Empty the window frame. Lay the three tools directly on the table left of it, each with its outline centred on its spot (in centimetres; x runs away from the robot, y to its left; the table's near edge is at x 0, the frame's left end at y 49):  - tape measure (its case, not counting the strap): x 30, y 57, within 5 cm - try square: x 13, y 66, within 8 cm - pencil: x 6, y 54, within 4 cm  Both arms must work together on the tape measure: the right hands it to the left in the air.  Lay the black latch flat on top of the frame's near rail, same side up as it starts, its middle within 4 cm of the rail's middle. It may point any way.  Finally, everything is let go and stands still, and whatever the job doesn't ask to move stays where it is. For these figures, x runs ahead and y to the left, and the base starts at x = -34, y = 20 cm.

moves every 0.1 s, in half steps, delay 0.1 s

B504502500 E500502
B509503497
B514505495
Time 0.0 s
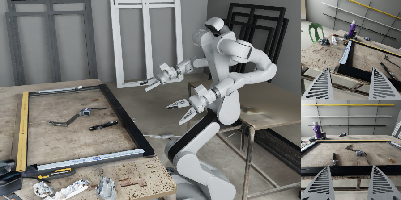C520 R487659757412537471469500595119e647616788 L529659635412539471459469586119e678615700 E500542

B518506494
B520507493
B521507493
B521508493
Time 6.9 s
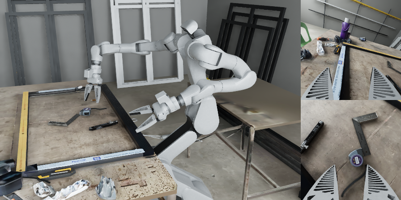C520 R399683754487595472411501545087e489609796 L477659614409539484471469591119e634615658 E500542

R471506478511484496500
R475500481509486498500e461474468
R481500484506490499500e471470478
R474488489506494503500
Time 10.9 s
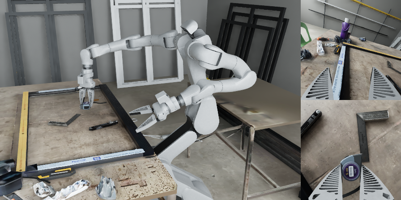C520 R392687749495598483404500529056e476598785 L477659614409539484471469591119e634615658 E500542

Re496486499
R494492497
R496494497
hold
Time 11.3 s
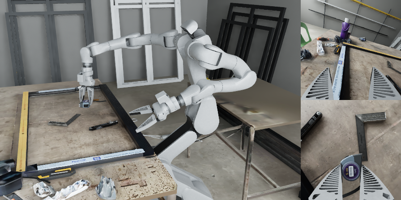C520 R392686750494599484404500530056e476596786 L477659614409539484471469591119e634615658 E500542

hold
hold
R506494477 L489502514498502500484
R513490454 L478504529498504498484
R516484434 L470506539496506497492e496532442
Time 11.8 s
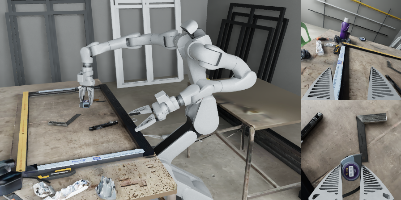C520 R393685747495599484404500529056e475596786 L476660616409539484471470591106e634616656 E500542

R519482428 L465506544494506497500e492538431
R520482426500498500490 L462506550494510497500
R520486426e484482479 L463508548494510497500
R518486424e482482476 L461508546494508497500
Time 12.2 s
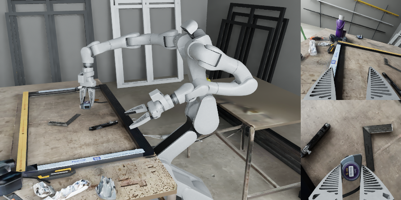C520 R397683734495599484404500529056e473595783 L470661625410541487475473593101e631623647 E500542

R516482426 L461508546494508497500
R511488453 L474504528e475534473
R515494454 L475506526496504499500e470536474
R517494442500498500490 L466510539496506497500
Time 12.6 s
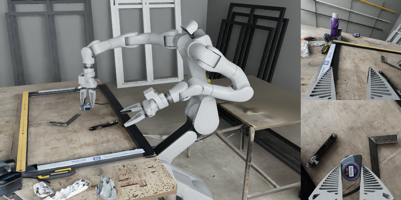C520 R400680722495599484404500529056e471593778 L464662632410542490478476595101e625632643 E500542

R524494423 L459512545494508497500
R517500452 L473504525494506499500
R517502452 L473506524494506497500
R519502442e486494467 L466512532494508497500
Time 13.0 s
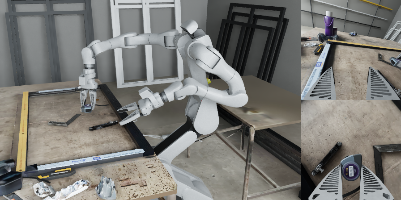C520 R403679711495598484404499528056e468593773 L458663639410543492482479596101e617640640 E500542

R526500425e484494456 L456512541492510497500
R510494457 L471506523494506497500
R510496455 L472506521494506499500
R515500442500500500490 L464512530494508499500
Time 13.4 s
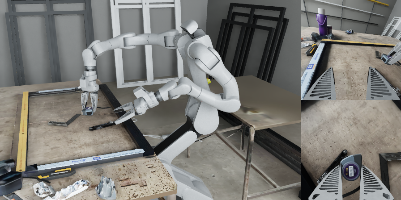C520 R406679700495598484404500527056e466593766 L451665646411544496486482597101e607647639 E500542

R526506425 L455516536492510497500
R519508455 L470508521494504497500
R518508457e494494466 L468508518492506499500
R518508444502500500490e494494456 L461514525492508497500
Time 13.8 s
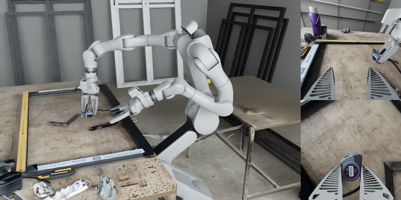C520 R410679689495598483404500527056e465594758 L445667651411546498491486599101e597652637 E500542

R519502428 L451518532491512496500
R515500454 L468508517494506499500
R519508455 L467512514492508499500
R518512444500500498490 L458520519491510496500
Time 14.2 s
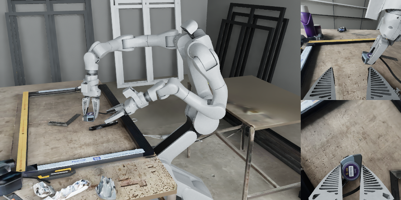C520 R412680679494598484403499526056e464594750 L438670656412547501496491599101e587655635 E500542

R528514426e503498440 L447522523489514496500
R528514428e503494440 L446522516488514498500
R515508430 L445524512488514498500
R510504457 L466516506492508499500
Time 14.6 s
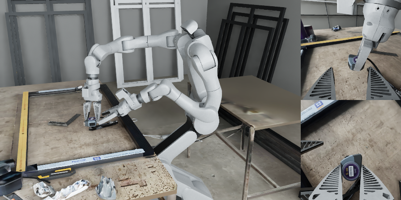C520 R417682666495599484403500526056e465594740 L429675660413550506505497600101e575658632 E500542

R507504483 L467516502
L463522501
Re495480505 L467514504
Re495476505 L473510503
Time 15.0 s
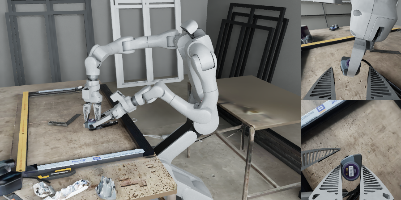C520 R418683662496599484403500526056e465594735 L422679661414550506507500600101e569658630 E500542

R488490498 L475510503
L475510503
R504504503 L479508502
R504504503e495476507 L487504502
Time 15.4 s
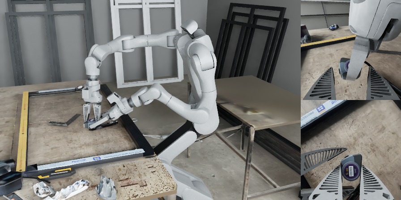C520 R417682662495599484403499526056e465591736 L418681661414550506507500600101e565658630 E500542

Re495470507 L490502500
R489490496 L487502502
L487504502
L487504502
